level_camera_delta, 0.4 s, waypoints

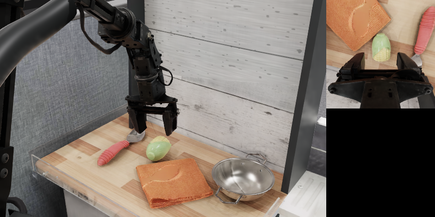R -15 338 600, 15 99 -5, -88 16 44, 55. Camera 403, 0 45 89, 100 0 0

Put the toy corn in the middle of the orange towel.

R504539495498500500501
